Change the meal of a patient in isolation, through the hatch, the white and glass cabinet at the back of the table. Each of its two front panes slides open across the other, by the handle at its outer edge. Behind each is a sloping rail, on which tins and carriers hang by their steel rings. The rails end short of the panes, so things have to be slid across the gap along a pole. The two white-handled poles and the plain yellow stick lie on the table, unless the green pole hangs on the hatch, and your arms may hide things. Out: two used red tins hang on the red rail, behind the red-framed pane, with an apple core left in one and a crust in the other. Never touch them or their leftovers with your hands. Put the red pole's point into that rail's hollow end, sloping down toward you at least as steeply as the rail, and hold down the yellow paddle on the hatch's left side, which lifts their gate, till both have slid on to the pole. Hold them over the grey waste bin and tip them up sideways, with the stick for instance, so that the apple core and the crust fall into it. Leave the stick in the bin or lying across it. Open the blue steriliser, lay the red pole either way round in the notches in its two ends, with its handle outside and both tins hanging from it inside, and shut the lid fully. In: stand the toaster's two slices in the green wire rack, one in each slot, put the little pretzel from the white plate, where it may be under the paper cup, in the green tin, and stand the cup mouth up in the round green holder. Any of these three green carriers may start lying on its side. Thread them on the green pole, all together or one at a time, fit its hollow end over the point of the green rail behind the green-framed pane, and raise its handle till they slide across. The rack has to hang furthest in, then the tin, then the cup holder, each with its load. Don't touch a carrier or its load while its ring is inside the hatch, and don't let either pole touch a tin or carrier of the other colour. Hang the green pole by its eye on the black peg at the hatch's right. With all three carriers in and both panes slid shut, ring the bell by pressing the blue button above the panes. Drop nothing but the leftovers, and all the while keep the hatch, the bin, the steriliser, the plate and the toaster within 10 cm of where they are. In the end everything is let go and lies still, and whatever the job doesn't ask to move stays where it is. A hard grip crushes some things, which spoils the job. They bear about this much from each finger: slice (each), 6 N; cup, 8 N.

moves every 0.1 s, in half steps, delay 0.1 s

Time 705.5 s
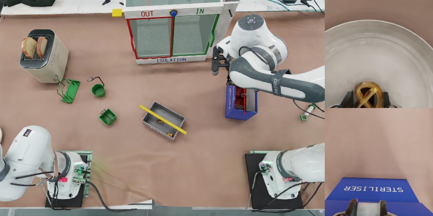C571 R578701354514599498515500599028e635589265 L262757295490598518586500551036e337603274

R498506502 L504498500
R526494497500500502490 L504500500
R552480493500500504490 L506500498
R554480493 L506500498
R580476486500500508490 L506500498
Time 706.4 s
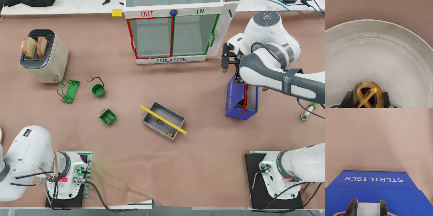C571 R587698355511599499517499599028e638589259 L263757295490598519586500551036e338603274

R587508472500494510490 L502444500
R581524472500494512490 L512428506500502498490
R571534476500494514490 L522422513498504496490
R553532479502494514490 L524434513
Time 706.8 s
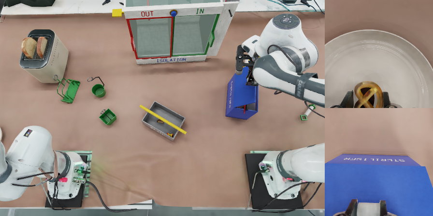C571 R601699353511599498517500599028e641589252 L263749296490598520587499549036e344599272

R541536481502494516490 L533434523498506494490
R530538485504494516490 L543438533498508492490
R524538487504494516490 L549438539496512490490
R512524488504494516490 L537452531496508492490
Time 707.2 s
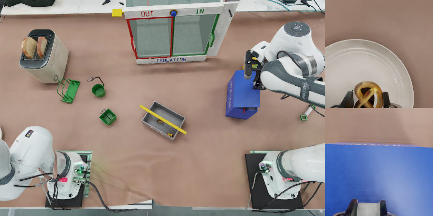C571 R610707351509600498517501599028e642590250 L268739300495598520589495545036e354595270

R504518488504496516490 L537450531496508494490
R498516490504496514490 L541450533496510492490
R498520490504496514490 L549446539494512490490
R494512490502496514490 L537456531494510494490
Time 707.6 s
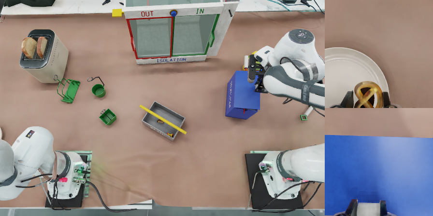C571 R614712350507600499517500599028e643590250 L275731306501598520591491540036e362592268

R494510490502496514490 L541456535494510494490
R492508490500496514490 L547456537494512492490
R492510490500496512490 L557454544492514490490
R490504492500496512490 L541462535492510494490
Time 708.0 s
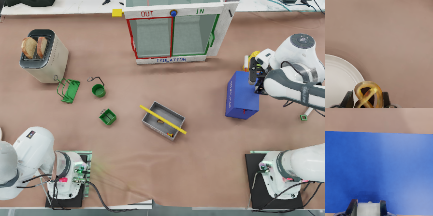C571 R616715350506600500517499599028e643589250 L282725311507598519593487534036e368591266

R490502492500496512490 L543464535492512494490
R488500492500496512490 L549466537490514494490
R490502492500496512490 L559464542488516492490
R490502492500496512490 L543472535490510494490
